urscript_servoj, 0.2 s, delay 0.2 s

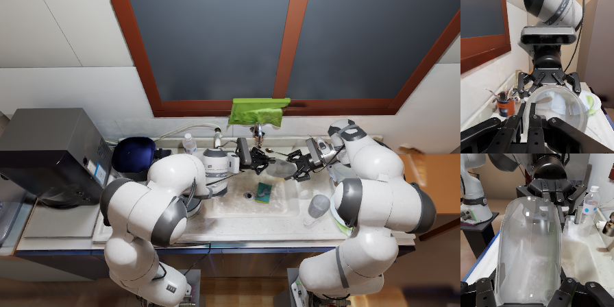R joints -2 6 -14 -132 57 94 -144, 439 -197 247, -12 89 -44, 99 13 0, 70. L joints -23 7 -6 -133 -110 125 141, 467 -143 293, 14 -96 -23, -99 -14 0, 9. Camera -124 42 1277, 54 0 -84, -1 -100 0
servoj([-0.0265, 0.1129, -0.2447, -2.3102, 0.9931, 1.6463, -2.5070]) # right
rq_move(53) # right
servoj([-0.3929, 0.1166, -0.1106, -2.3214, -1.9271, 2.1736, 2.4610]) # left
rq_move(229) # left

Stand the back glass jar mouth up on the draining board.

servoj([-0.0263, 0.1177, -0.2441, -2.3012, 0.9893, 1.6401, -2.5058]) # right
rq_move(1) # right
servoj([-0.3907, 0.1088, -0.1134, -2.3282, -1.9276, 2.1737, 2.4605]) # left
rq_move(255) # left
